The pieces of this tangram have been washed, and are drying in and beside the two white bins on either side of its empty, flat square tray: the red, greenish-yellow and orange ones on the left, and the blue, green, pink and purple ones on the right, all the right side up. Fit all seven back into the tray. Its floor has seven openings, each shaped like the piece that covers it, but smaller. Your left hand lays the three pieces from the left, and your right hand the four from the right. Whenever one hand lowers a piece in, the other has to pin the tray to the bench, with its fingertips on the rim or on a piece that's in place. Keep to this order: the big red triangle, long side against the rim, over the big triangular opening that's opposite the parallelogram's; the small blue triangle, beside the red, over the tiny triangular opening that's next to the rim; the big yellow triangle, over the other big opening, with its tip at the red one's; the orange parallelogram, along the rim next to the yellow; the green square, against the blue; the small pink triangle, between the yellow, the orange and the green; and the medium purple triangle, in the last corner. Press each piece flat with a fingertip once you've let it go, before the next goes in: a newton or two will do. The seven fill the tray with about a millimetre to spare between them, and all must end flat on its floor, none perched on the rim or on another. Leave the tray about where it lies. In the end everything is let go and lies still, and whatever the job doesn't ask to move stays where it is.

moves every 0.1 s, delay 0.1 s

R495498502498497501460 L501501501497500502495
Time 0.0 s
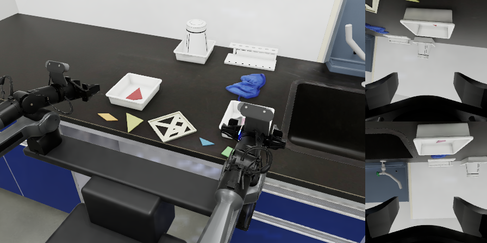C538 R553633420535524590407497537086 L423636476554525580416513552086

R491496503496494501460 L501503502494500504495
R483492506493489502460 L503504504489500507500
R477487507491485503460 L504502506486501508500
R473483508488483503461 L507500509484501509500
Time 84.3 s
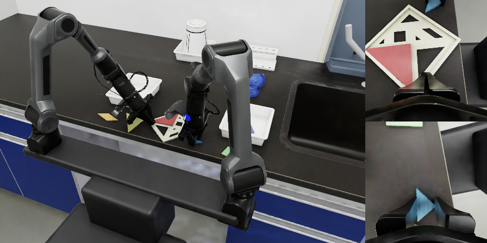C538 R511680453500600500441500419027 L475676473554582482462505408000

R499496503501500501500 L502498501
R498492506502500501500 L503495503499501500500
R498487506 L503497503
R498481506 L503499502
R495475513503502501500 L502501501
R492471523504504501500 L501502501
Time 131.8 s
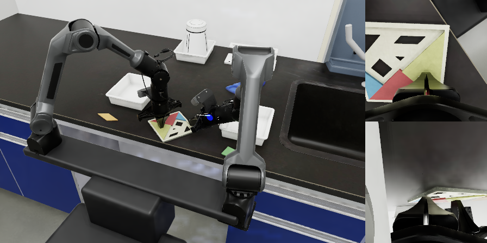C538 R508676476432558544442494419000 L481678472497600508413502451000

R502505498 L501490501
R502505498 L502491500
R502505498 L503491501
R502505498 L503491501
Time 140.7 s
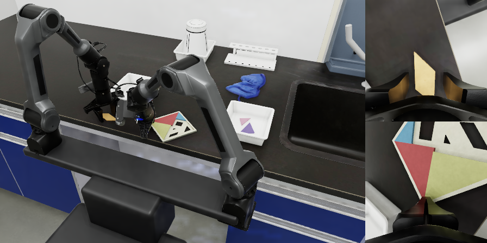C538 R471677478509582557493558419000 L430680488500600500430500428052

R501505498
R500505498
R501505498
R501505498
R501504498
R501504498
R502504498
R501504498
R501504498
R501503498 L500501500500499500495
R501503498 L500501500500499500495
R501503498 L500501500500499500493
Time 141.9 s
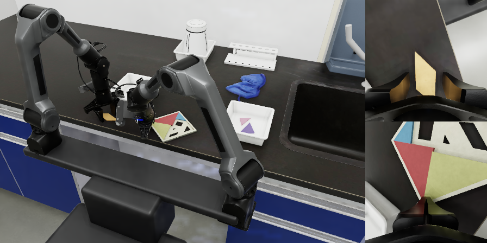C538 R471677478509582557493558419000 L430680488500600501430501428049

R501503498 L500501500500499500493
R501503498 L500501500500499500493
R501503498 L500501500500500500493
R501504498 L500501500500500500493
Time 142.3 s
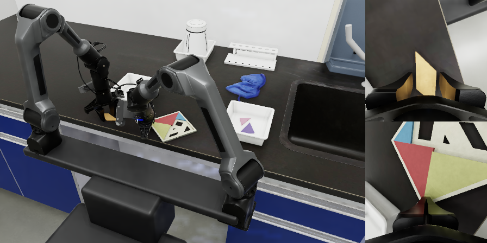C538 R471677478509582557493558419000 L430680488501600501431501428040

R501503498 L499501500500500500493
R501503498 L499501499500500500493
R501503498 L500501499500500500493
R501504498 L500501499500500500493
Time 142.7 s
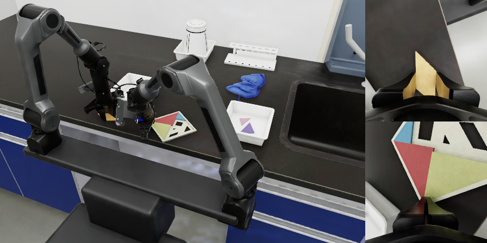C538 R471677478509582557493558419000 L430680488501600501431501427031

R501503498 L500501500500500500493
R501503498 L500501499500500500495
R501503498 L500501499500500500495
R501503498 L500501500500500500507
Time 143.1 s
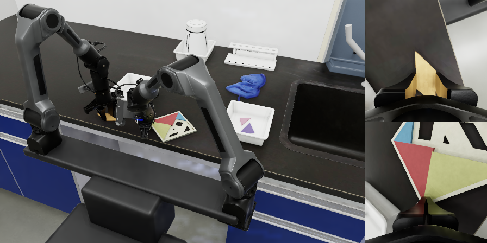C538 R471677478509582557493558419000 L430680488500600500431501427028

R501503498
R501503498
R501503498
R501503498
R501503498
R501503498
R501503498
R501503498 L502497503501500499500
R501503498 L504493506502500499500
R501503498 L503488506
R501503498 L504482506
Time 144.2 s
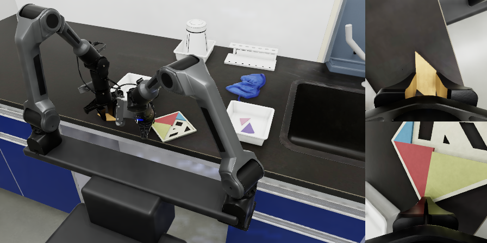C538 R471677478509582557493558419000 L430680488500600501431501427028

R501503498 L508478506503504498500
R501503498 L513477505504507497500
R501503498 L524473506506513496500
R501503498 L532469506507518495500
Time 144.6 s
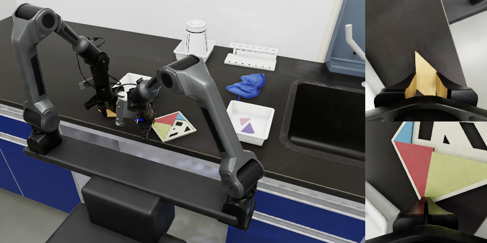C538 R471677478509582557493558419000 L432675489502600503430503429028

R501503498 L539466508508522495500
R501504498 L542466509508524495500
R501503498 L543467509508524495500
R501503498 L544468509508524495500
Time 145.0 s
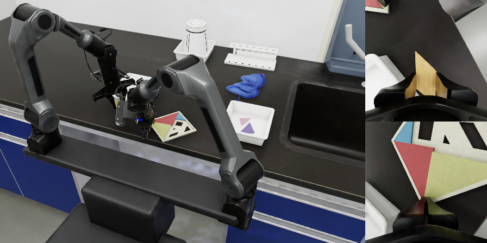C538 R471677478509582557493558419000 L443668492507599508416510446028

R501503498 L532476507506518497500
R501504498 L533479507506518497500
R501503498 L537479508506520497500
R501503498 L531481507506517497500
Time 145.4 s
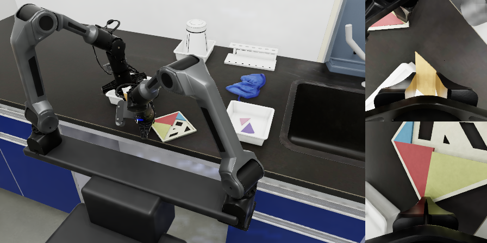C538 R471677478509582557493558419000 L453662494512599511408515465028

R501503498 L535480507507518497500
R501503498 L539480507508520497500
R501503498 L545479506509524497500
R501503498 L546478506510526497500
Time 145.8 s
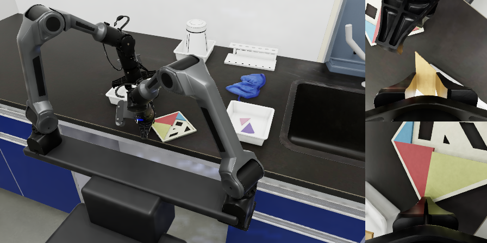C538 R471677478509582557493558419000 L463659495515598512403517483028

R501503498 L543479503510526498500
R501503498 L542479501510526498500
R501503498 L539479498510526499500
R501503498 L538478496510527499500
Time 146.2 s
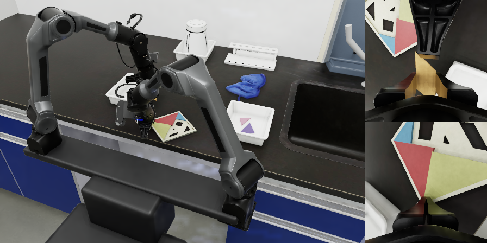C538 R471677478509582557493558419000 L474658495518598513402517506028

R501503498 L535479492510527500500
R501503498 L533480489509527500500
R501503498 L530482486509526501500
R501503498 L528484484508526501500
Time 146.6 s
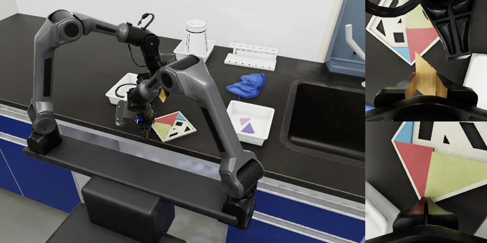C538 R471677478509582557493558419000 L485657492518598512408513537028

R501503498 L526487480507526502500
R501503498 L523490478506526502500
R501503498 L519495475504526503500
R501503498 L516499473503526504500
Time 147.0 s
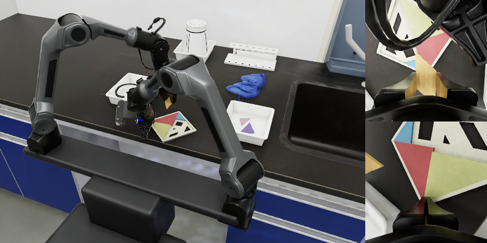C538 R471677478509582557493558419000 L491659484515598509420506560028

R501503498 L512504470501524505500
R501503498 L509506469500523506500
R501503498 L507500477501517503500
R501503498 L506498480500514502500
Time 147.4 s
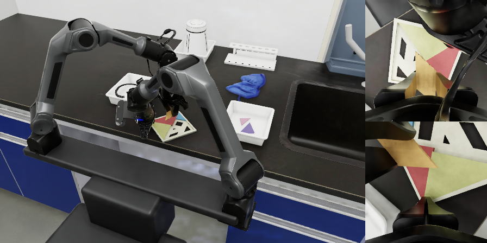C538 R471677478509582557493558419000 L492667475506600504437501578028

R501503498 L504497482500511501500
R501503498 L503498482499510501500
R501503498 L503497483499509501500
R501503498 L503495486499507500500
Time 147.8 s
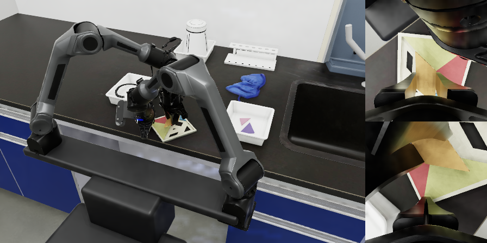C538 R471677478509582557493558419000 L492670470502600502444499583028

R501503498 L503493488499506500500
R501503498 L502492489499505499500
R501503498 L502491489499505499500
R501503498 L503491489499505499500
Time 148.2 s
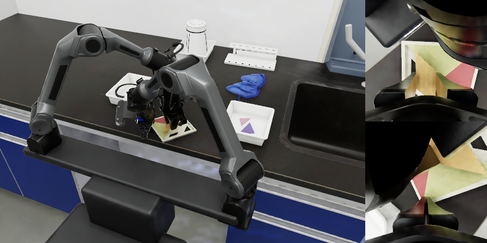C538 R471677478509582557493558419000 L491674467498600500449499586028

R501503498 L503491489500505499500
R501503498 L502491489500505499500
R501503498 L503489491500504498500
R501503498 L503488494500503498500
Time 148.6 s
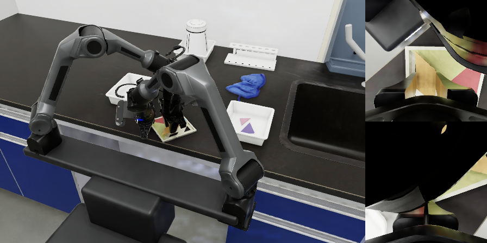C538 R471677478509582557493558419000 L491675464497600499452499588028

R501503498 L504487496500503497500
R501503498 L504486497500503497500
R501503498 L504485497500502497500
R501503498 L504486497500502497500
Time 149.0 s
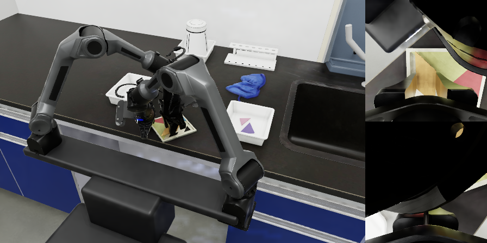C538 R471677478509582557493558419000 L490676464496600499453499588028

R501503498 L504486498500502497500
R501503498 L503488498
R501503498 L502492499
R501503498 L502496500
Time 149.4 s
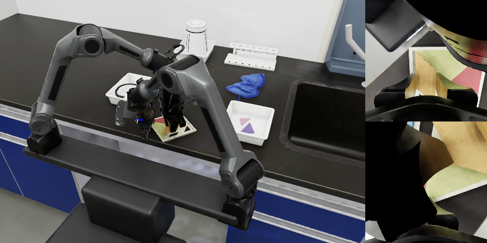C538 R471677478509582557493558419000 L491673463498600499454500589028

R501503498
R501503498
R501503498
R501504498 L502503500
R501503498 L503507500
R501503498 L503511500
R501503498 L504513500501499499500
R501503498 L503513500
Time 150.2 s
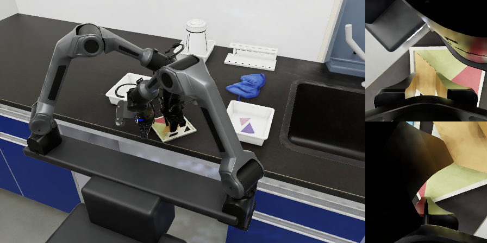C538 R471677478509582557493558419000 L491673463498600498454501589028

R501503498 L504513500
R501503498 L503513500
R501503498 L503513500
R501503498 L505511500501499499500
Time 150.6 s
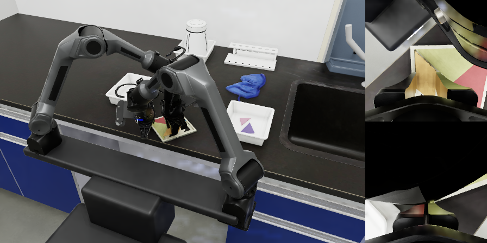C538 R471677478509582557493558419000 L492675462499600499454501589028

R501503498 L505509501
R501503498 L505508501
R501504498 L503507501
R501503498 L502507501
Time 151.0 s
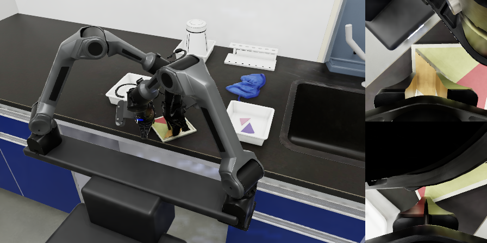C538 R471677478509582557493558419000 L493677462500600499454501589028

R501503498 L502506501
R501503498 L502505501
R501503498 L502505501
R501503498 L502505502
R501503498 L501504502
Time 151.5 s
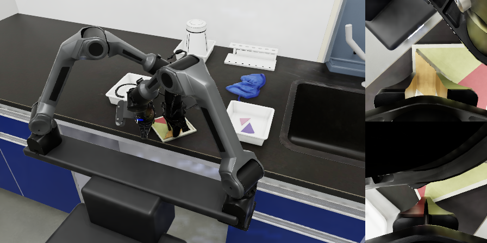C538 R471677478509582557493558419000 L493678462500600499454501589028

R501503498 L501502502
R501503498 L501501502
R501503498 L500501501
R501503498
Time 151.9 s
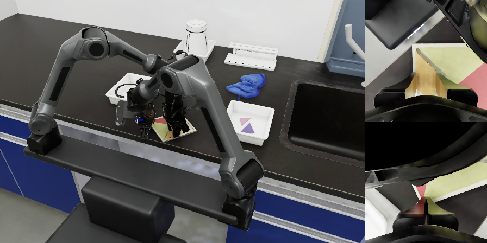C538 R471677478509582557493558419000 L494678462500600499453501588028

R501504498
R501503498
R501503498
R501503498 L499501500500500500514
R501503498 L499501500500500500505
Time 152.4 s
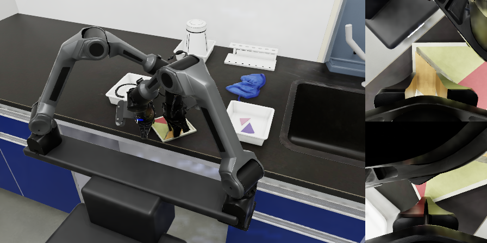C538 R471677478509582557493558419000 L494678462500600500454501589030

R501503498
R501504498 L499501498
R501503498 L498501499
R501503498 L498501499
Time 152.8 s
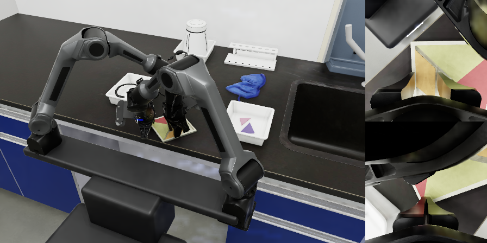C538 R471677478509582557493558419000 L494678463501600500454500589033

R501503498 L498501499
R501503498 L498498499
R501503498 L498496499
R501503498 L498494499
R501503498 L499491500
R501503498 L499492499
R501503498 L499492500
R501503498 L500492500
R501503498 L500492500
R501503498 L500492500
R501503498 L500492500
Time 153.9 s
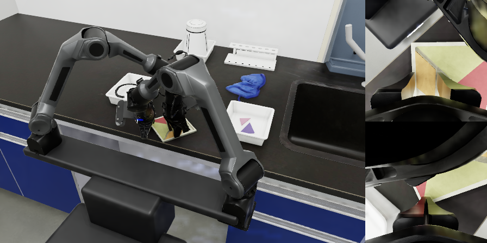C538 R471677478509582557493558419000 L494678462500600500454500589033

R501503498 L501493500
R501503498 L502495501
R501503498 L502497501
R501503498 L502498501
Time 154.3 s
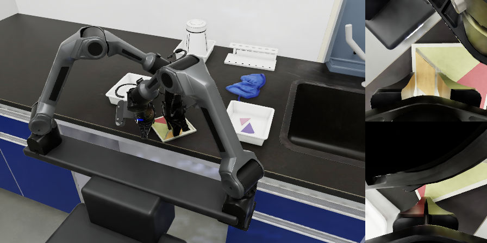C538 R471677478509582557493558419000 L493677462500600500454500589033

R501503498 L502498501
R501503498
R501504498
R501503498
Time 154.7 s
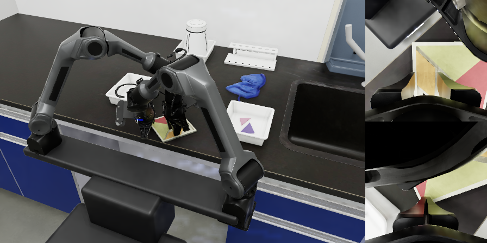C538 R471677478509582557493558419000 L494676462500600500454500589033

R501503498
R501503498 L503500504499493500495
R501503498 L506500508499485500495
R501503498 L508501512499479500493
R501503498 L508504513499476501493
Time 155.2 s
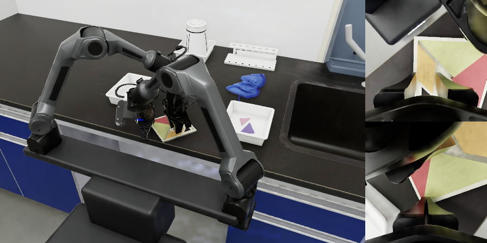C538 R471677478509582557493558419000 L495675463502600500449501586029

R501503498 L507506513499476502493
R501503498 L507505512499476502493
R501503498 L507505512499476501493
R501503498 L507505513499476501493
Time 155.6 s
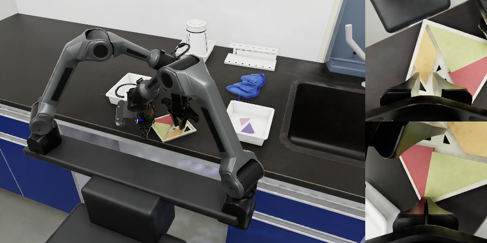C538 R471677478509582557493558419000 L499675467502600500429501570019

R501503498 L507504513499476501493
R501503498 L507504513499476501495
R501503498 L504504508499483501495
R501503498 L503504508499485501495
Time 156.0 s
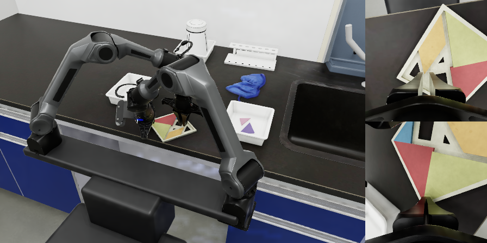C538 R471677478509582557493558419000 L502675472502600500412502547007

R501503498 L503504507499486501495
R501503498 L504503508499485501500
R501503498 L502503506499489501500
R501503498 L500505503500494501500
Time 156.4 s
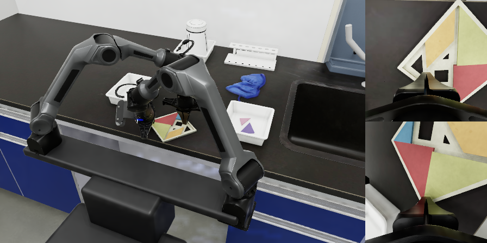C538 R471677478509582557493558419000 L504675474502600500406502534000

R501503498 L498506502500497501506
R501503498 L498507501
R501503498 L499508501
R501503498 L499508501
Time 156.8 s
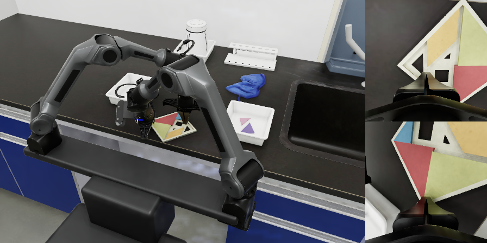C538 R471677478509582557493558419000 L504676474502600500405502530000

R501503498 L499508501
R501503498 L499508501
R501503498 L499508501
R501504498 L499508501
